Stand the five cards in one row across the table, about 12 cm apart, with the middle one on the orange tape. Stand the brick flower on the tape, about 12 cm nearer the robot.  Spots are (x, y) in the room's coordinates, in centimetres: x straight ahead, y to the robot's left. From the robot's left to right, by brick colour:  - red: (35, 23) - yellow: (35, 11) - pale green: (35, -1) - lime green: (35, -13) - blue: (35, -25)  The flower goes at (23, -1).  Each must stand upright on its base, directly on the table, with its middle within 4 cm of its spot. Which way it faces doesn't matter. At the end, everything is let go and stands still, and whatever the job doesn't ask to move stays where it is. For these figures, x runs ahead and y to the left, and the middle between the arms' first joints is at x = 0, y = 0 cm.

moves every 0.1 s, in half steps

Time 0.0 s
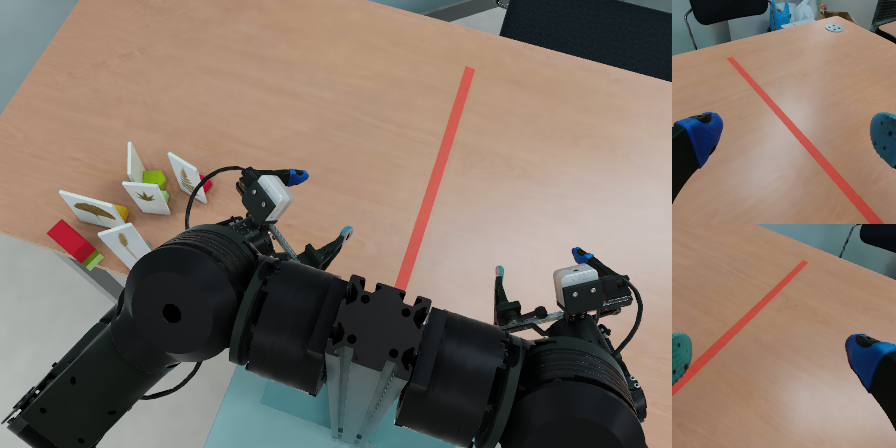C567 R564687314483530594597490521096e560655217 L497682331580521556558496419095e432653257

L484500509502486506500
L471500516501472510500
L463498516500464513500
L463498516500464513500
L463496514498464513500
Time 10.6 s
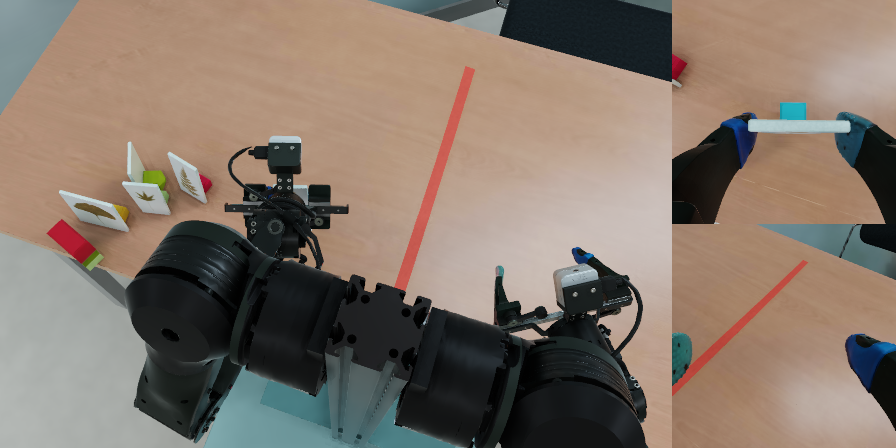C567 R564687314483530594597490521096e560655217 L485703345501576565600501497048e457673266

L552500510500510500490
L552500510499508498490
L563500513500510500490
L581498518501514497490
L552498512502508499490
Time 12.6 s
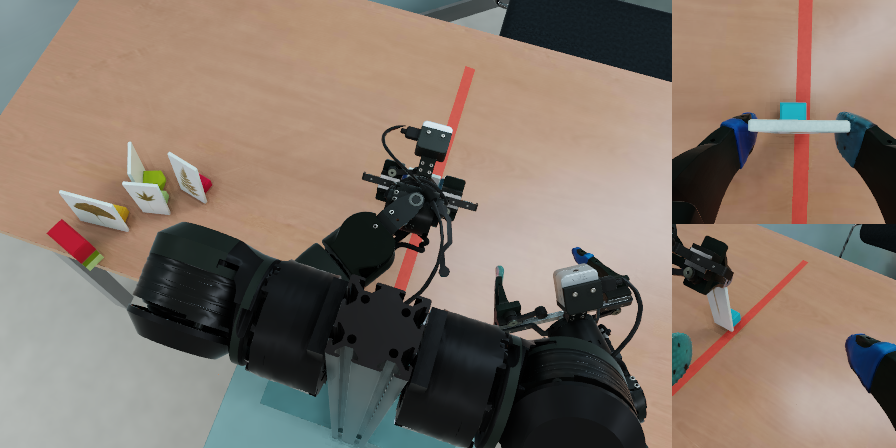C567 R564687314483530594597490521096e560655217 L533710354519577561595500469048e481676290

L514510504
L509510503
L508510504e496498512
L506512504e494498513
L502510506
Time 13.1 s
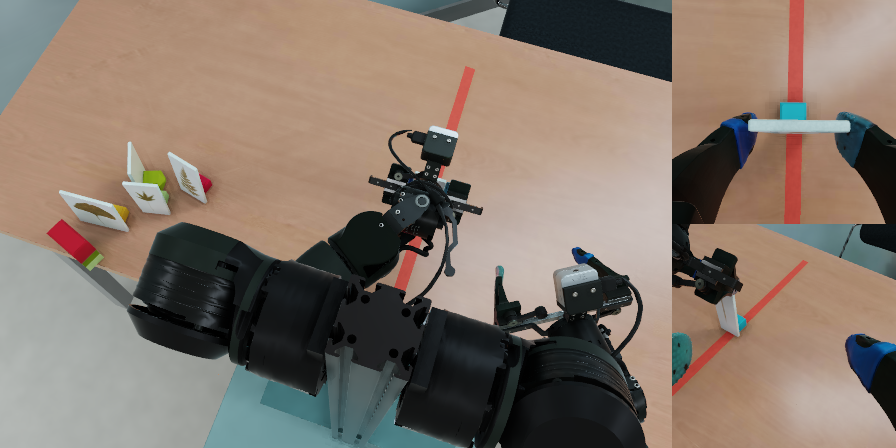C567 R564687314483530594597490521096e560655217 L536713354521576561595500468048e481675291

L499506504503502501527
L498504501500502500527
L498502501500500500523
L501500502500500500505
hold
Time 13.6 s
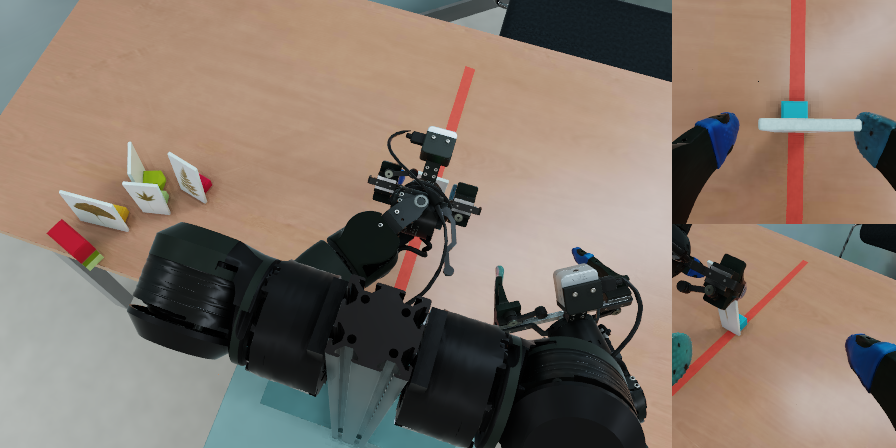C567 R564687314483530594597490521096e559655217 L536714354521576561595500468074e481675292

hold
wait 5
R492500509496504499479 L501476502
R485500518492508501479 L499454503
R480496521494508502488 L497428505
R481494519494508502500 L496420506504498499500
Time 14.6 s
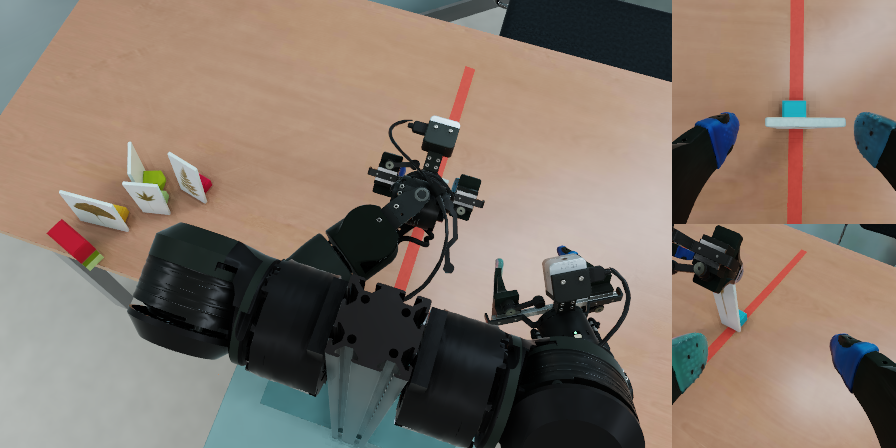C567 R562688316487536592598492517076e558657218 L535706354520577560595500468074e480675293

R484496516494506500500 L497426503
R482494521494508500500 L470448506504488499460
R480496523492510501500 L441468507502480499460
R478496522494508502500 L441482505500480500472
R482496521494508502500 L438498503500480500491e491508467
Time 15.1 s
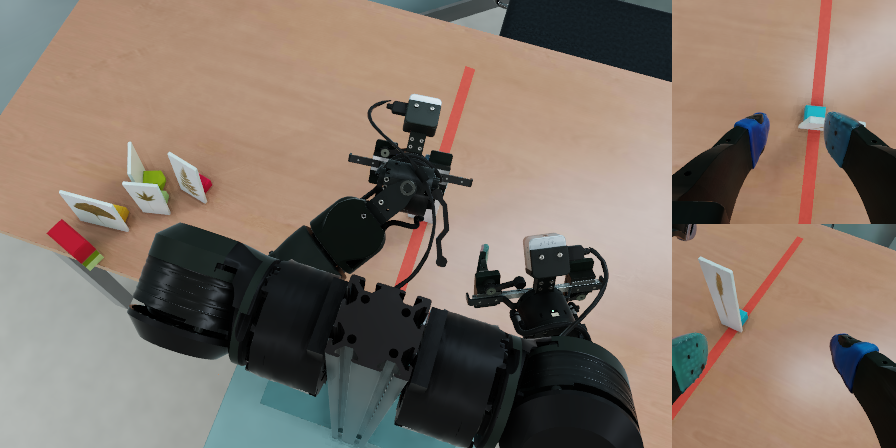C567 R558688320494543590599493510076e555661221 L526696356513576564598501479034e477675295

R481498519492510501500 L432510503500478500500e491510454
R480496521494510500500 L424522500498474501500
R484494516 L454512500498484501500
R486498515497504503500 L451512504500484500500
R487504517492508502500 L436514504500478500500e494504468
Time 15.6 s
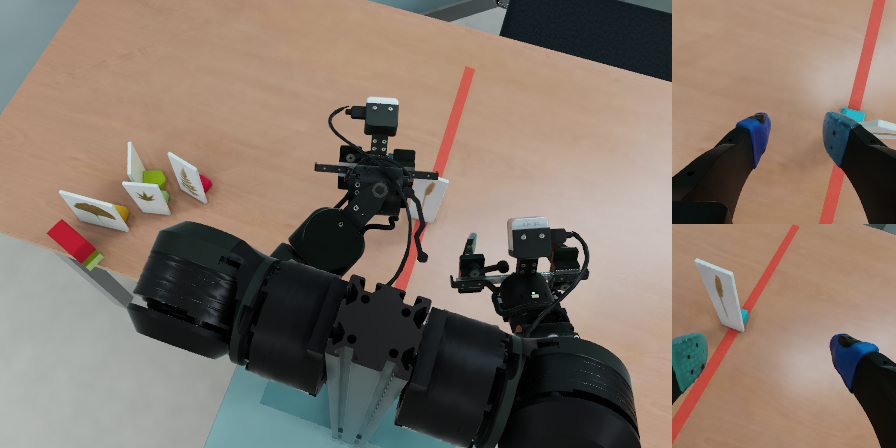C567 R555689324500549587600493504076e551665226 L512699357502576565600502495033e474677288

R480504521492510502500 L419520503499474503500e493504460
R486502515496506501500 L451514499498484501500
R486502515497504503500 L452510501500484500500
R487508517492508502500 L438512503501478502500
R480508521492510502500 L422516505501472502500
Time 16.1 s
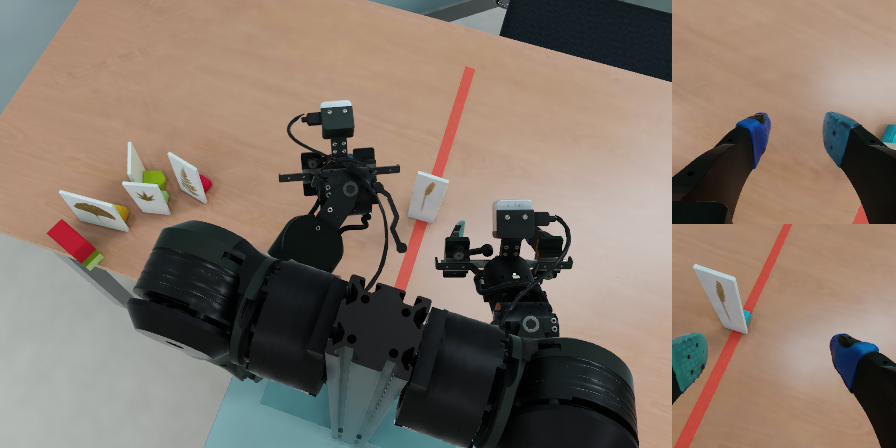C567 R551690328505553584600494498076e548669231 L497703358490576564599503512033e472677282

R485506513494506502500 L448510502501482502500e504500480
R485508513494504502500 L450508502501484502500e506500481
R486512515492508502500 L439512501498478501500
R480512521491510505500e501514535 L421514503498472501500
R478514522490510503500e508514537 L419510503501472502500
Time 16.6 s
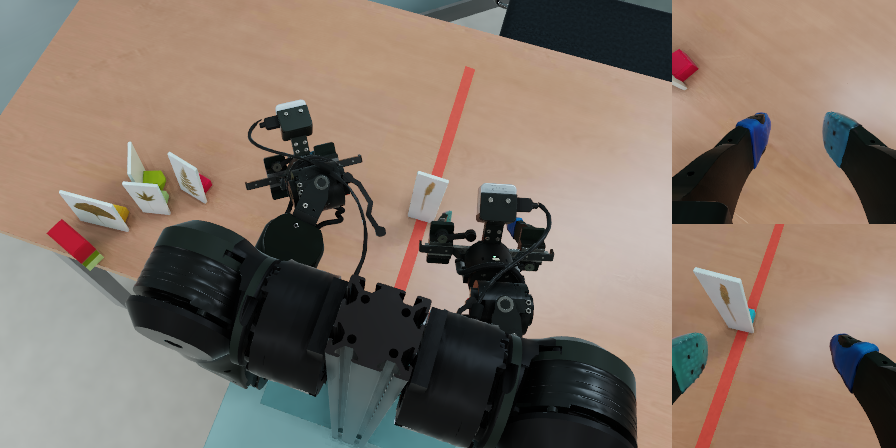C567 R548692332510559580599496491076e545673238 L482705359478576561595503530033e471677280

R478512522490508501500 L419510503499470503500
R479514519490508503500 L425508503499472503500e510500497
R478508522491510505500 L425506503498472501500e517500501
R476506523489510504500e507510548 L425504503500468500500
R480502521493508504500e521508544 L440502503501474502500
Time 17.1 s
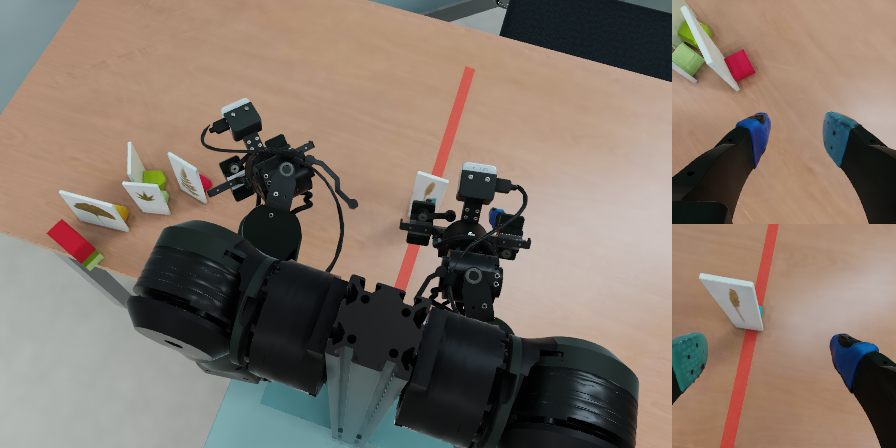C567 R543694337515566574598498482076e543675248 L464707360463577553585504552033e472677281

R480500523492508502500 L441500505501472502500
R480506521488510502500 L436500504498468501500
R477502520491506505500e501502542 L447498505501474502500e521498520
R483504518495506504500e510500537 L459500503500478500500e527498518
R489508516494506502500 L466502500497478499500
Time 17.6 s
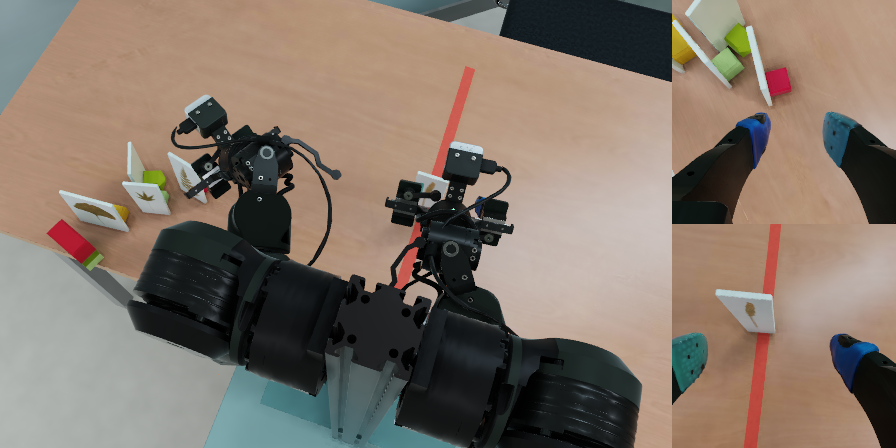C567 R539695341518571568597499476076e544676257 L451707361452576544572505570033e475677285

R485512513492506502500 L465500501500478500500
R485506513494506502500 L471500501500482500500
R487506511494506502500 L475500500500484500500
R489506510494504502500 L481500500500486500500
R489506510495504504500e501498521 L485500499500486500500
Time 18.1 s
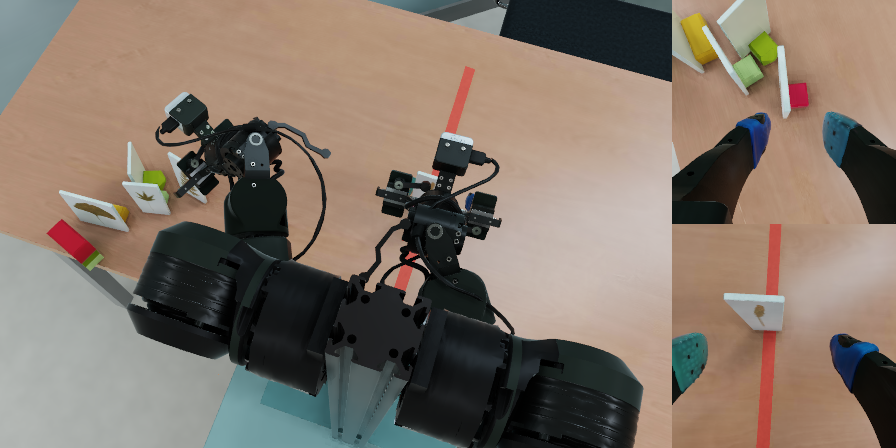C567 R536697344520575563596499471076e541676262 L445707361446576536562506578033e478676289

R489506510497504503500e502498520 L485500499500486500500
R490504509496504501500 L485500501499486498500
R490506508494504502500 L485502501499486498500
R492502507 L492500501500490500500
R497500503 L497502499
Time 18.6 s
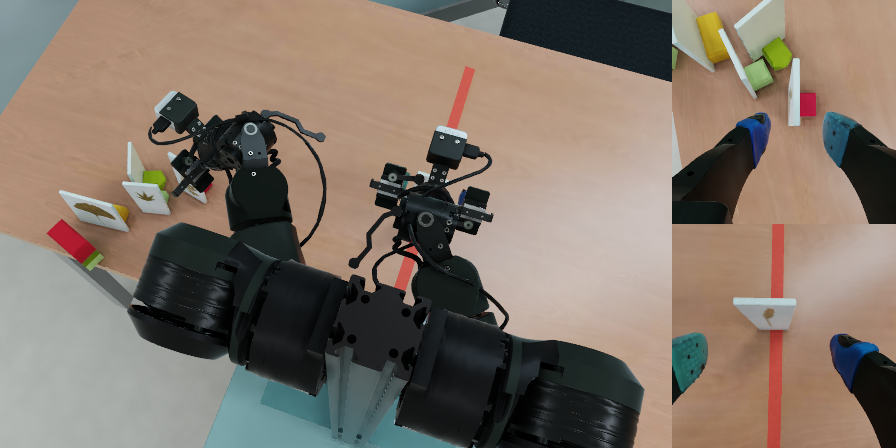C567 R534698346520577561595500469076e541675266 L442706361443576531554506584033e481675293

hold
hold
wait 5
R497518511 L494518506
R497534524 L485536513500498500500
R502548531 L479550513
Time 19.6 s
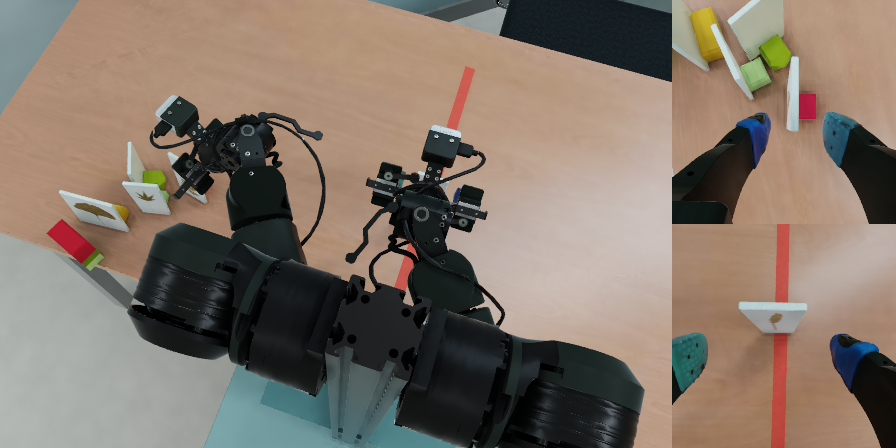C567 R533702349520577561595500469076e540675268 L440711363443576531553506584033e482675294

R509550533 L473550513
R511546528 L474544511
R510540524 L479538507e502494520
R508530518 L484528507e509492520
R507522515 L492524507
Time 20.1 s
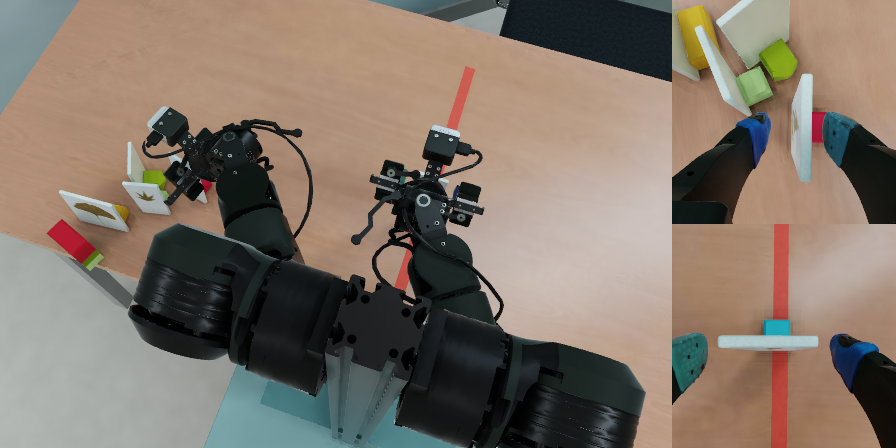C567 R535712355521577560595500468076e539674272 L435721365442576530552507585033e480674298

R502512508500500500460 L497512505499500498467
R501504504500500500460 L499504503499500498467
R501498502502500499460 L497496503500500500481
R501498502502500499460 L499498503
R501498502502500499460
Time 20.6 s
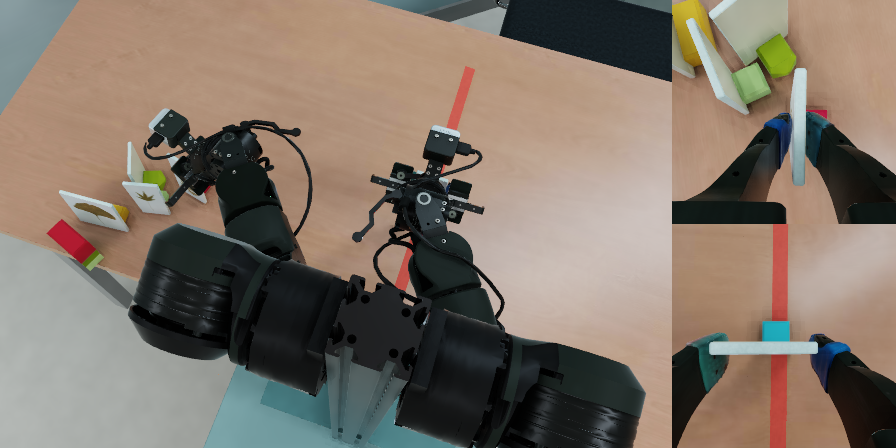C567 R536713355521577560595499468049e540674273 L435722365443576529552507585005e481673299

R499500503502500499460 L499498504
R499482503 L499480503
R501466502 L499464503
R501440504 L497440503
R504428505e526496515 L499430504
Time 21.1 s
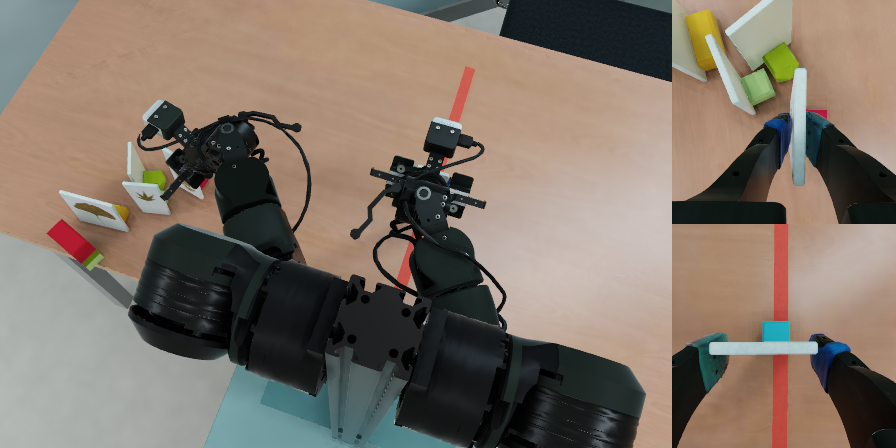C567 R535706355521578559595500467049e541674274 L434715364443577528551507585005e481674299

R504450505e521496512 L499452504
R504478505 L500480506
hold
R503502497
R501502497
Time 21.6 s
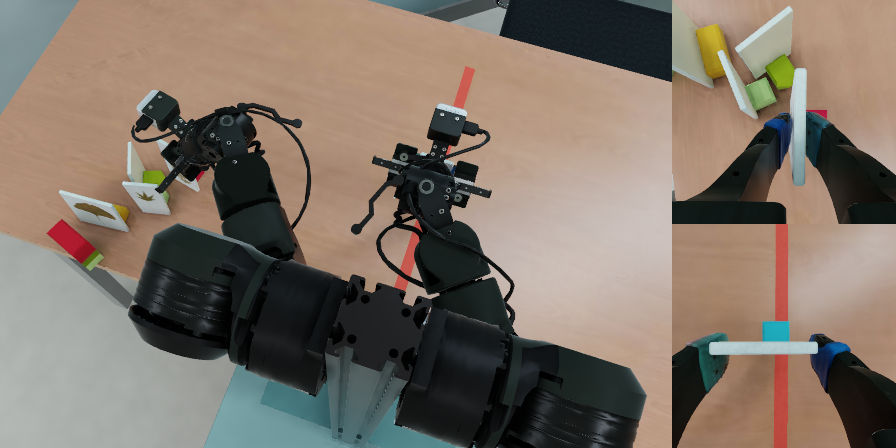C567 R536701356521577561595500468049e543673275 L434711365442576529552506585005e481674298

hold
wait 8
R522500491 L522500503500514500496
R542500482 L545500508500528500496
R561500474 L555502507500532500496
R567498474 L551502507502530499496
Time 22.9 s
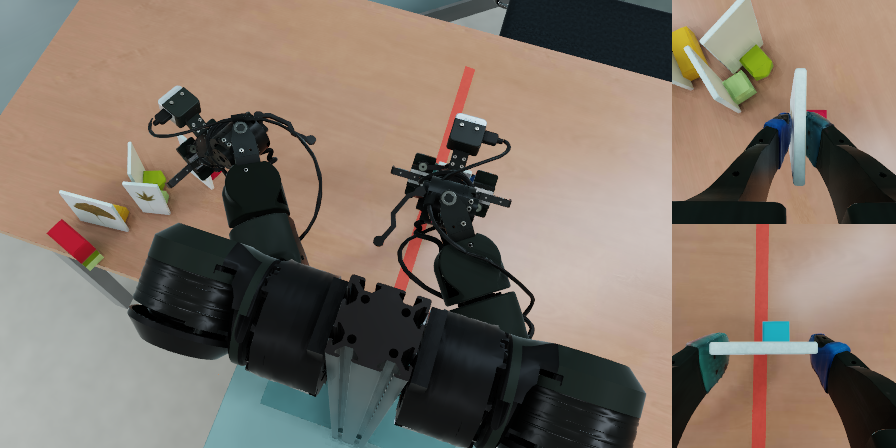C567 R544702352521577560595499468049e548674271 L442711367449576539566507575005e482674295

R565498474 L544500507502526499496
R563498473501502502490 L542500507500524500496e480508477
R565498473 L542502507500526500496e472510478
R571498473 L538502507501528502496
R548496484 L524502503501516502496
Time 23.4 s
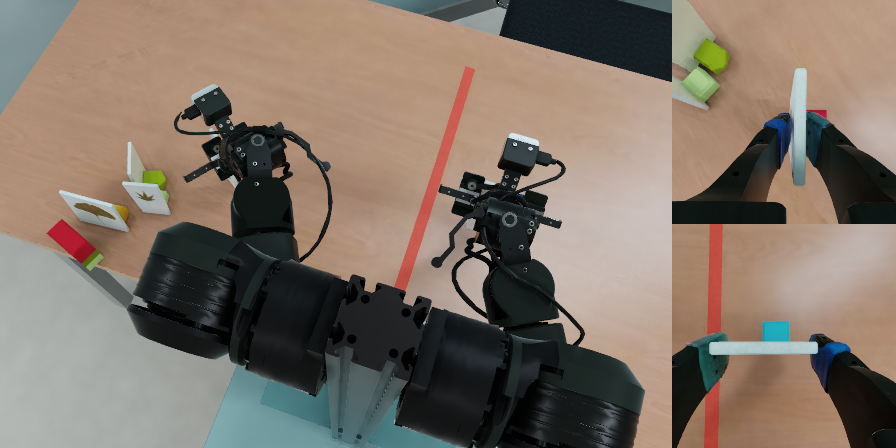C567 R560702345522578559594499466049e557674262 L453712369459577549581506558005e479676290

R547498483e507500477 L525500505501516502496
R555500480e512498471 L534502508500522500496e472506490
R572504470502504499490 L543504509500526500496e463506489
R551500481 L522500503501516502496
R545498483 L527500504503516501496
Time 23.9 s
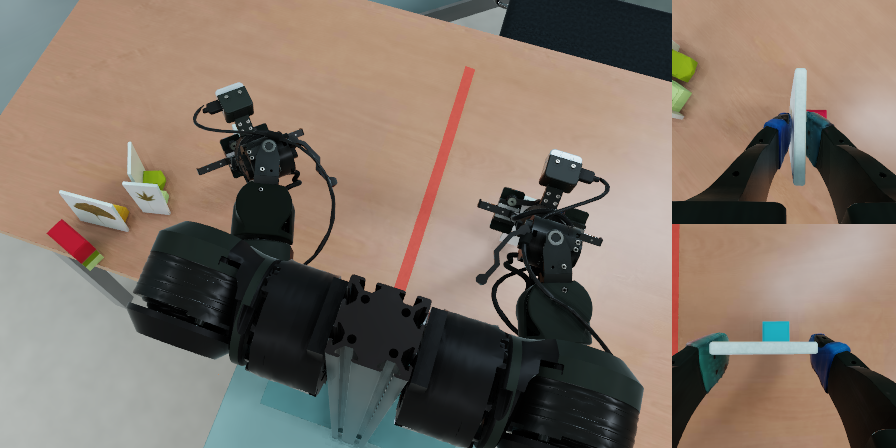C567 R572703340522578559594500466049e561673256 L461712370468577556590506544005e474677288

R555496480 L533500506503522501496
R577498471 L545502508500528500496e472502499
R549498482 L527500504500516500496e467502502
R543506484500502500490 L527504506501520502496
R545514483 L538510507500524500496
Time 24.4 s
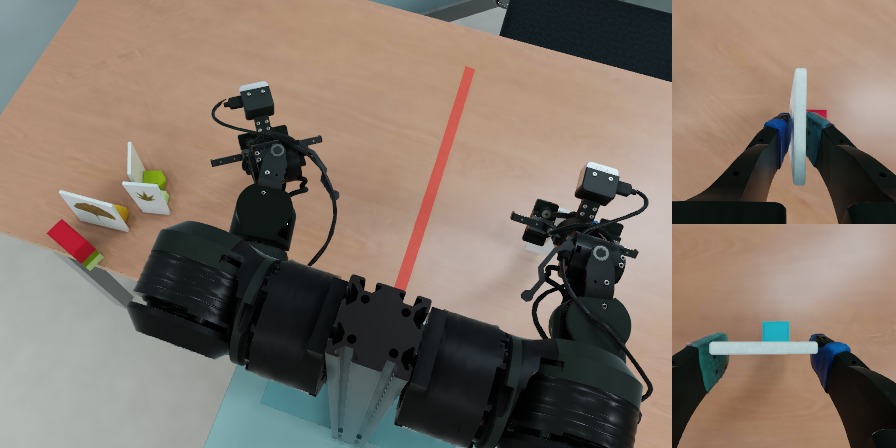C567 R584704335521577560594500466049e565671251 L470712372479576561596506526005e470677288

R554518478 L542512507500526500496
R539522485 L527522504500518500496
R520524491 L516526503500510500496e477498507
R513524494 L509528501498506501496e475498508
R511520494 L504522501499506504496
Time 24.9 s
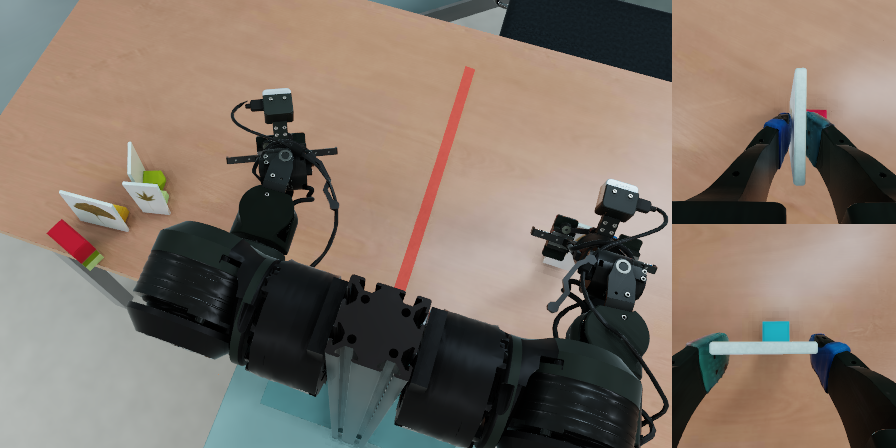C567 R591709332522577559594499466049e567670249 L476717373487576563599506513005e467677289

R510514497 L504518501
R506514498 L504516501500502500496
R504512501 L503516501
R503514501 L503514501
R501514502 L503514501e489498506
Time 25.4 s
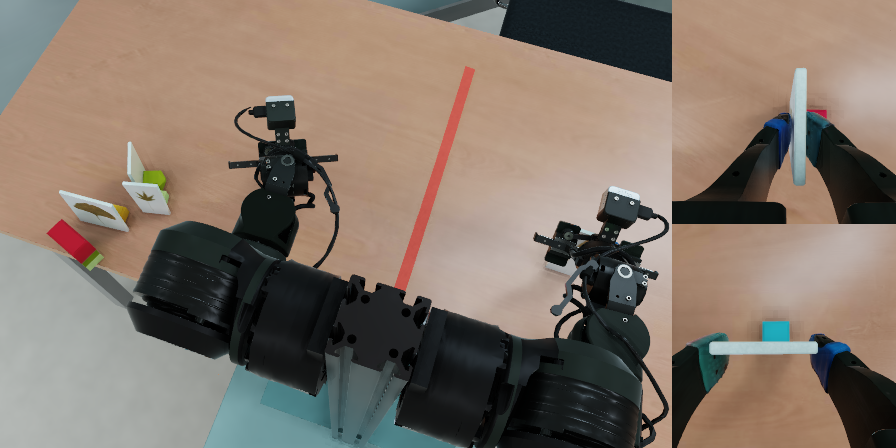C567 R593712331523577559594499465049e567670249 L477721373488577563599506511005e467677289

R499508503 L503510501e487498506
R497504503503500501527 L497504503503500501529
R497502503503500501527 L497500503502500499529
R497500503501500502523 L498500501500500500521
R496500501501500502505
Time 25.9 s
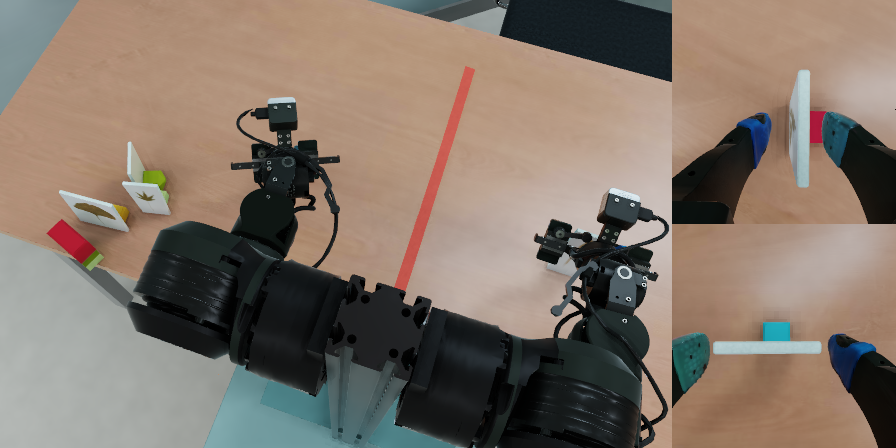C567 R593713331523577560594499465074e567670249 L477722373488576564599506511032e466676290

R497500503
R497500503
R497500503
R497500503
R497500503
R497500503
R497500503
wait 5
R499492498 L497478499
